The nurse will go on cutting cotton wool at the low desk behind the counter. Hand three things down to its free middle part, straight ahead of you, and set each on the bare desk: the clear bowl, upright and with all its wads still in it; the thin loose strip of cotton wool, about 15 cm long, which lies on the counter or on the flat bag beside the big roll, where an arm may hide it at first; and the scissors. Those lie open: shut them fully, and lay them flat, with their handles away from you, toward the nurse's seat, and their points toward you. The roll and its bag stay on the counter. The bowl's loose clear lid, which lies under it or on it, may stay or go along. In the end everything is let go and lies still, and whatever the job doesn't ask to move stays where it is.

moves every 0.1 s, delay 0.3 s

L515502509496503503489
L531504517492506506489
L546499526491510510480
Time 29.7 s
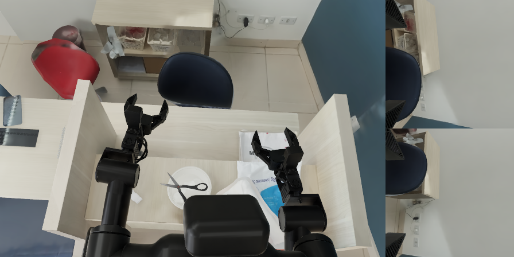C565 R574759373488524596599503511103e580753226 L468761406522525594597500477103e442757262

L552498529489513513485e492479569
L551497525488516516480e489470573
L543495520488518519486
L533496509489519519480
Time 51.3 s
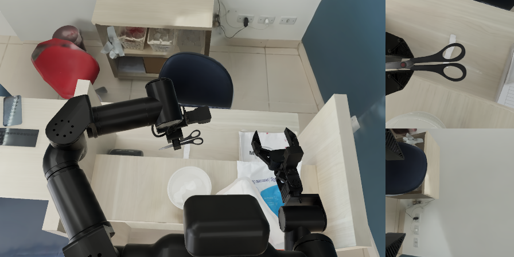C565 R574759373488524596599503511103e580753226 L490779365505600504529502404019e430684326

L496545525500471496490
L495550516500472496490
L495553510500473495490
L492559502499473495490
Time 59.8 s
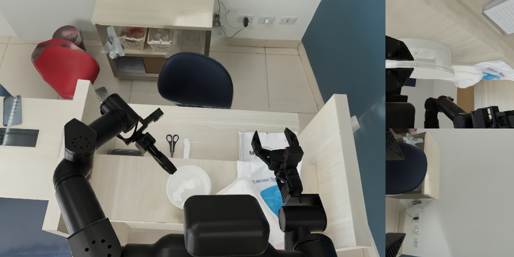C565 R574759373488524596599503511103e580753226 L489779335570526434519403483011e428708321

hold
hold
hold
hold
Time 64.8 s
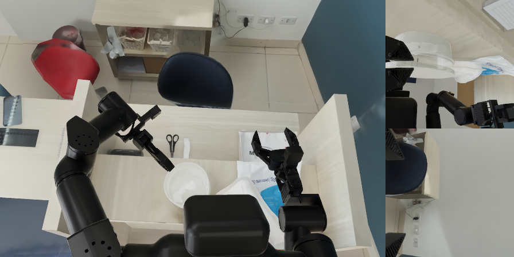C565 R574759373488524596599503511103e580753226 L487776337571523433517403484011e429706322

L500498501
hold
hold
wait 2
L491494498503504502490
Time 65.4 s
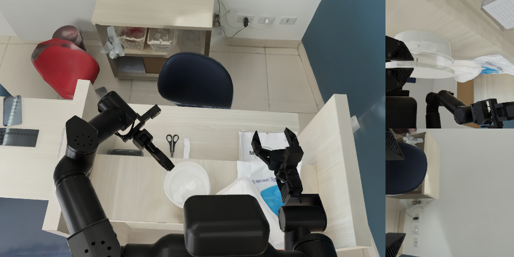C565 R574759373488524596599503511103e580753226 L487775338571523434516403484011e428705322

L481488496506507504490
L469483496509511506490
L461482495510514507490
L459483494510516507490
L459485494509517506490
L459493493507518505490
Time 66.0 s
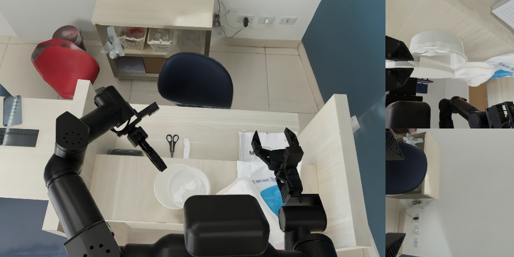C565 R574759373488524596599503511103e580753226 L480772336563531429519405475011e424700322

L459500493506518506490
L470515494504514505490e504492504
L482526496502510503490e511502507
L490529497500506503490
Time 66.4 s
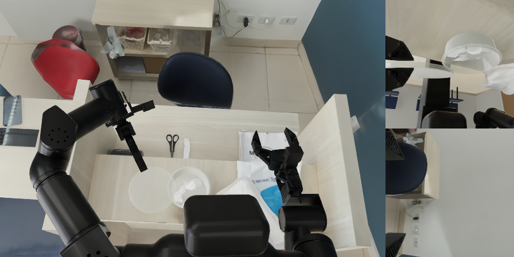C565 R574759373488524596599503511103e580753226 L464767334541546421518411458011e418689320

L497527497500503502490
L500522496
L501517497
L500513499e511505505
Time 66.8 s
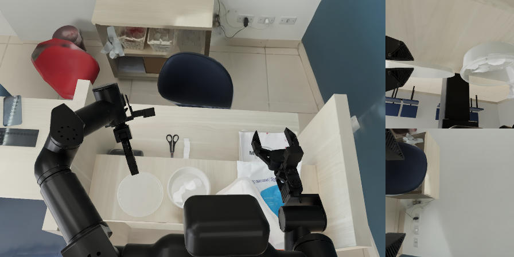C565 R574759373488524596599503511103e580753226 L455776333526551418515414451011e421690322

L500512500e511503506
L496511501500501501514
L497512502
L498514499501500501506
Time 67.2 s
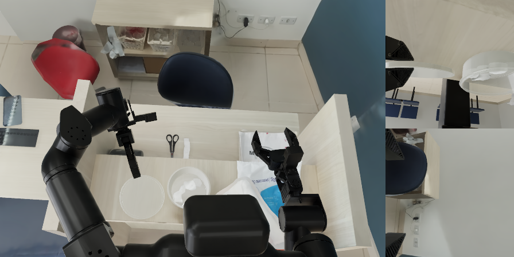C565 R574759373488524596599503511103e580753226 L456782332526551418514414452011e424693323

L499514497
L499509498
L499507499501500501500e505499503
L499504501505500502508e498486501
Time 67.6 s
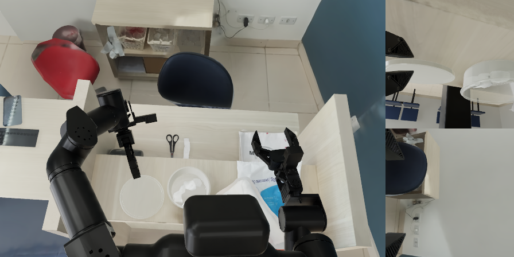C565 R574759373488524596599503511103e580753226 L455786333525552418515415450020e426695324

L496500503509501504508
L497495506511501504511
L497494507512500504508
L498495504507500502505
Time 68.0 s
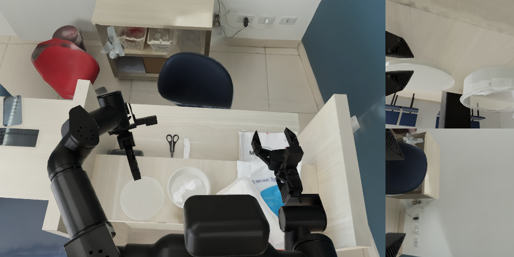C565 R574759373488524596599503511103e580753226 L455789333524557421517418446022e426694324

L499496501
hold
hold
hold
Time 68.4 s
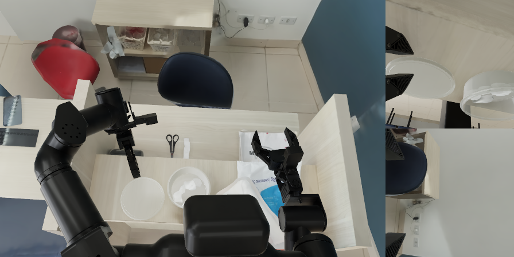C565 R574759373488524596599503511103e580753226 L455788335522567429520426436031e422686323

L503482500501501500500
L508465501503502499500
L526461507511505497500
L541466509517507496500
L552473508519510495500
L555481508521511496500
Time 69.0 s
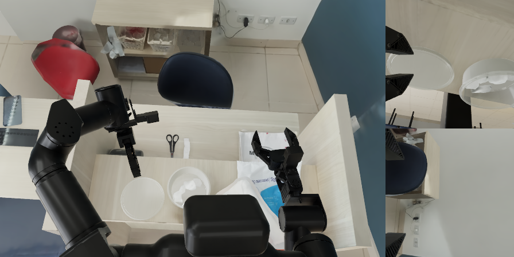C565 R574759373488524596599503511103e580753226 L456782334521567429518426435031e420682322

L557485507521512496500e507491503
L557485507520512497500e511495506
L557491506520511497506
L557496503519511498506
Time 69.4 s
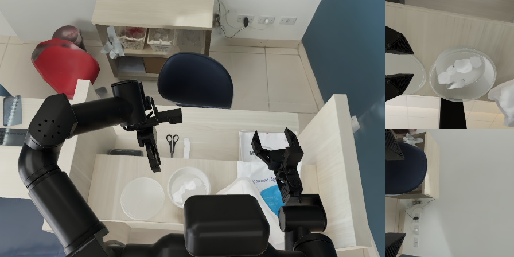C565 R574759373488524596599503511103e580753226 L475772337518583447506446416031e419671320

L543511501513509499505
L531524499509507500500
L515527498504503500500
L507522496e505519505
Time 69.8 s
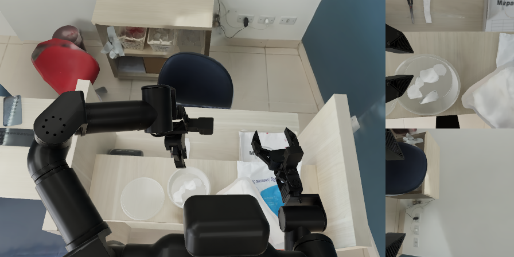C565 R574759373488524596599503511103e580753226 L499769341516595474489476404035e426669323

L501513499e501514502
L501506498
hold
hold
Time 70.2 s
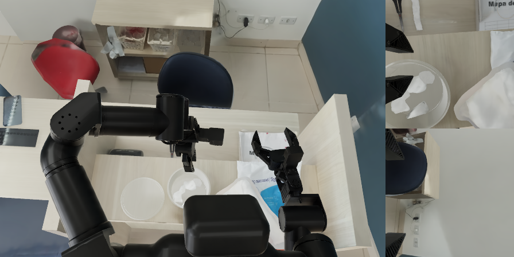C565 R574759373488524596599503511103e580753226 L505777341515597479485482403036e431673326

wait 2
L501507501
L501513502
L501515500501500500493
L499516499500500501493
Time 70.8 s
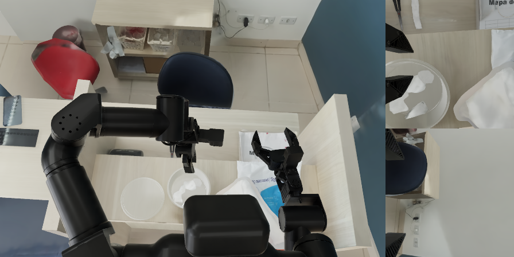C565 R574759373488524596599503511103e580753226 L505778340516597479485481403036e431675327

L499513498499501501491
L499511498500501500494
L500506498500500500488
L499503498499500500490
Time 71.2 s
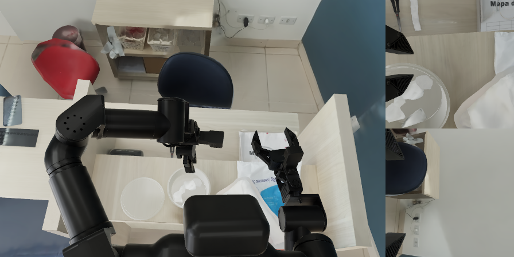C565 R574759373488524596599503511103e580753226 L506783341515597480485482403031e432678327

L499501499499500500493
hold
hold
hold
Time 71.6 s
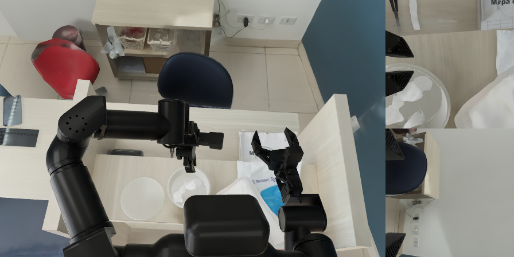C565 R574759373488524596599503511103e580753226 L506785341516597480484482403020e433679327

hold
L500500499500500500493
L500500499500500500493
L500500500500500500490
L500499500500500500493
L500499500500500500488
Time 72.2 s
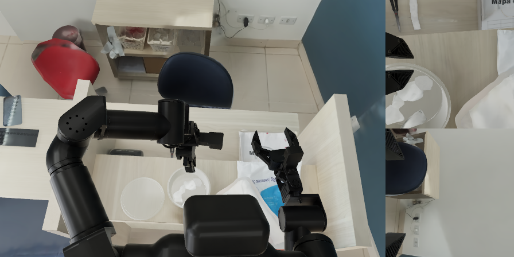C565 R574759373488524596599503511103e580753226 L506785341515597480485482403016e433679327

L500499500500500500492
L500499500500500500494
L500499500500500500494
L500496500500500500494
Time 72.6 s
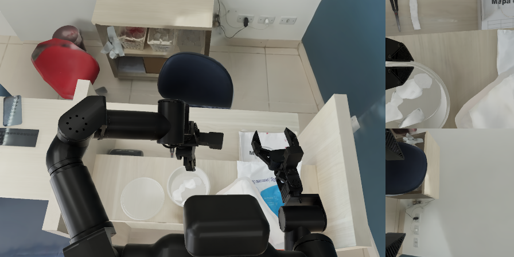C565 R574759373488524596599503511103e580753226 L506785341515597479485482403007e433679327

L500492500
L501487501
L501483501
L501484502
L501486502
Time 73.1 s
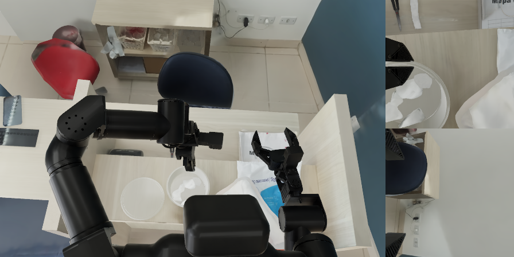C565 R574759373488524596599503511103e580753226 L505784340515597479485481403006e432679327

L501492501
L501496501
hold
hold
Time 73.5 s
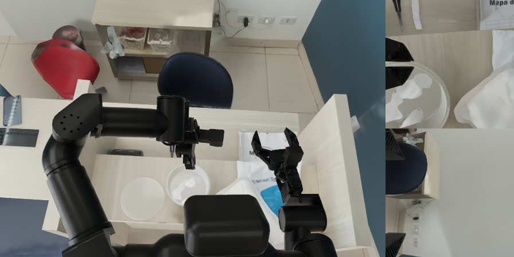C565 R574759373488524596599503511103e580753226 L505779341515597479485482403006e432675327

hold
L501487514500493500494
L501476528500487500494
L502476547502481499494
L501482553501478499494
L500490554500476499494
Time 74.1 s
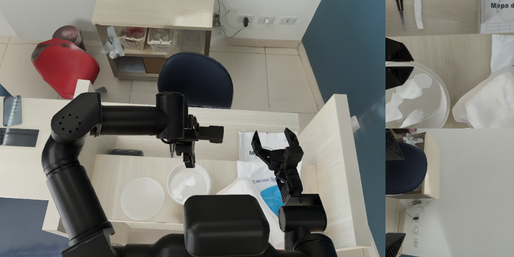C565 R574759373488524596599503511103e580753226 L505775343516596479491480402006e432675327

L502494552500476499494
L505502550500475499494e523520509
L509507549499475499494e528523510
L516521540498475498494
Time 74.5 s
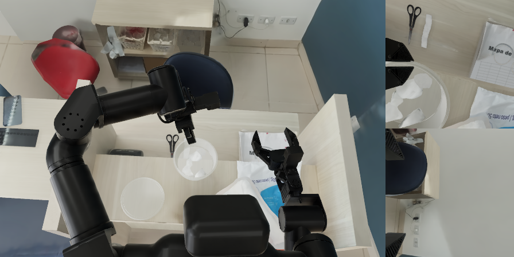C565 R574759373488524596599503511103e580753226 L506768364523596486522481404006e436674328

L521530536499476498494
L520542524498477498494
L517549517499477498494
L511555507499476498494
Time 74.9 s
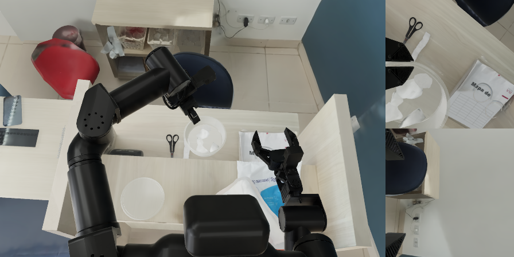C565 R574759373488524596599503511103e580753226 L509770382527596495551482416006e446681331

L505558500498476499494
L499561494498477499494
L496562491498478499494
L493563486498479499494
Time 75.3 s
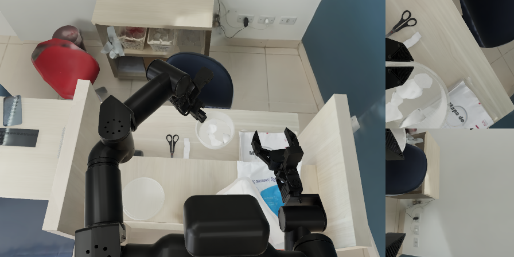C565 R574759373488524596599503511103e580753226 L515789392529595507579481441006e456697330

L491563484498480500494
L493562481498483500494
L494562480498485500494
L495557481498489500494
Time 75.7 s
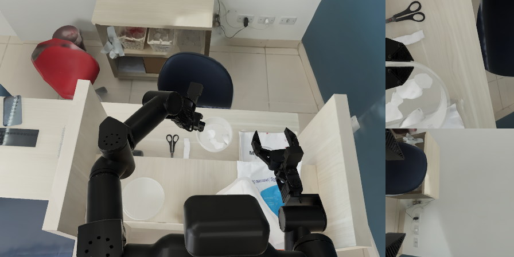C565 R574759373488524596599503511103e580753226 L513812392526595517593480469006e453714325

L497551481498492500494
L499541483499495500494e517520486
L499536484e518516488
L502526487
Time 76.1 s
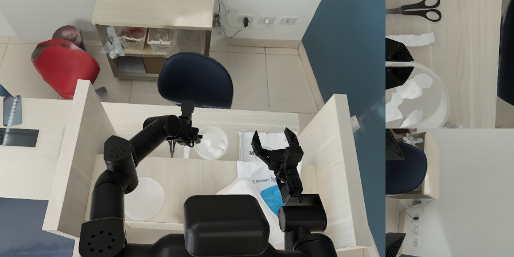C565 R574759373488524596599503511103e580753226 L511834387523595521597479488006e455726318

L502517491499499500494
L501509495
L500507495
L500505497500500501521
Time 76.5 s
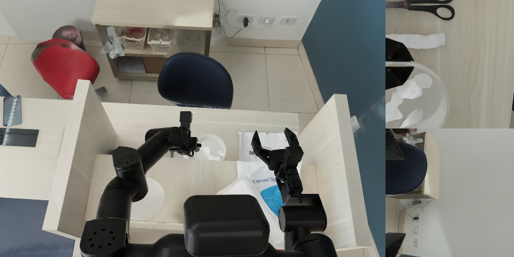C565 R574759373488524596599503511103e580753226 L510845382523595521597479491006e461731315

L500503498500500501521
L500502498500500500518
L499502498500500500507
L499503498
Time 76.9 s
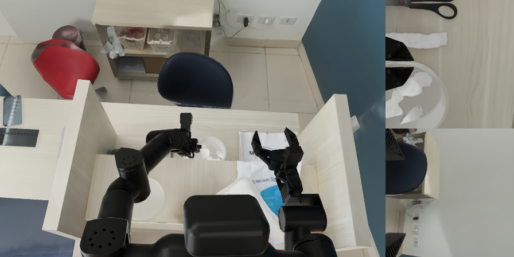C565 R574759373488524596599503511103e580753226 L510847382522595521597479492014e463732314

L499502499
hold
hold
hold
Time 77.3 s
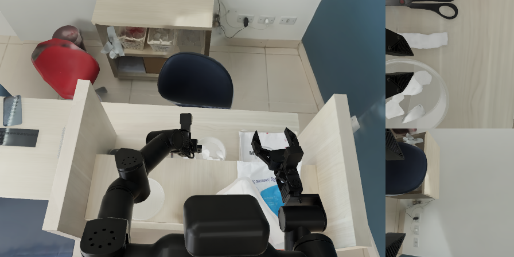C565 R574759373488524596599503511103e580753226 L510847381522595521597479492026e463732314

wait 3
L498487501
L496474503
L492459509
L490451512
L492448517
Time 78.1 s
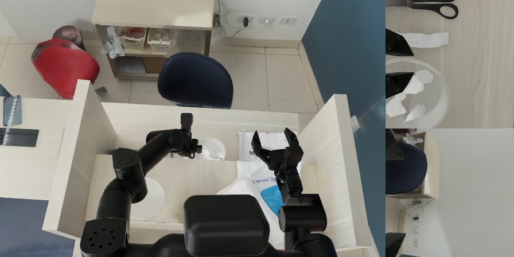C565 R574759373488524596599503511103e580753226 L510845381522595521598480492026e459732314

L493450517
L495457515
L495463514
L496472511
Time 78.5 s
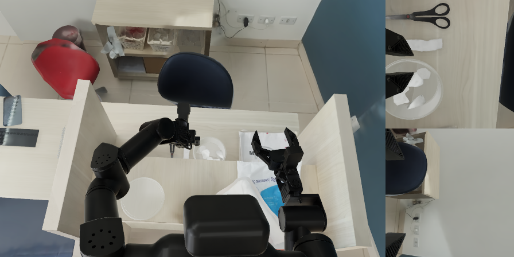C565 R574759373488524596599503511103e580753226 L507827384522596520598479492026e446728316

L497479510
L499488506
L500494504
L500497502
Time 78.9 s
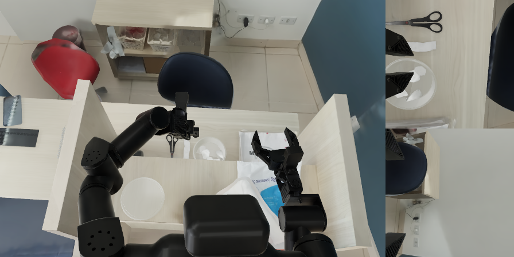C565 R574759373488524596599503511103e580753226 L506815388522595521597479492026e442724318

L500497502
L500497502
L500497502
L500498501
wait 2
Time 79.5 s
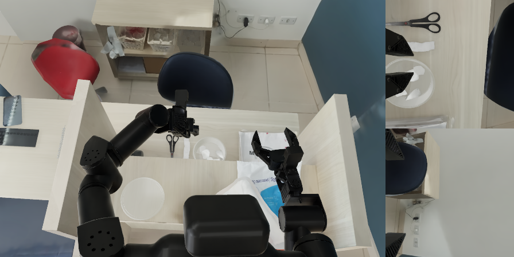C565 R574759373488524596599503511103e580753226 L506813389522595521597479492026e441724318

hold
hold
hold
hold
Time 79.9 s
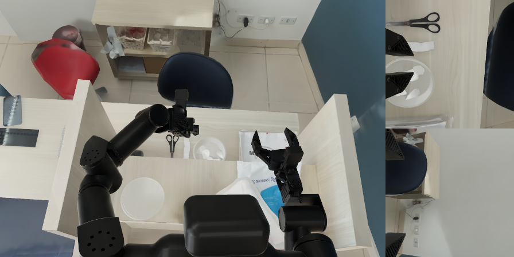C565 R574759373488524596599503511103e580753226 L506813389522595521597479492026e441724318

hold
hold
hold
hold
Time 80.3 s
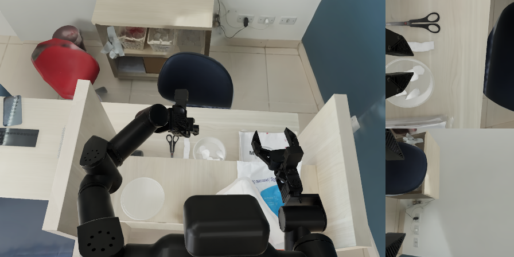C565 R574759373488524596599503511103e580753226 L506813389522595521597479492026e441724318

hold
hold
hold
hold
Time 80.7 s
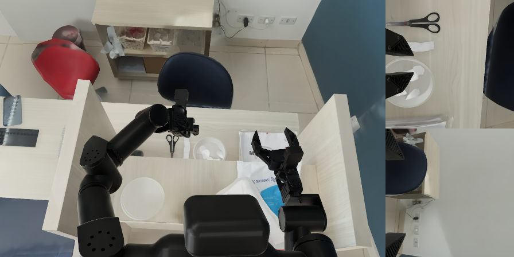C565 R574759373488524596599503511103e580753226 L506813389522595521597479492026e441724318

done
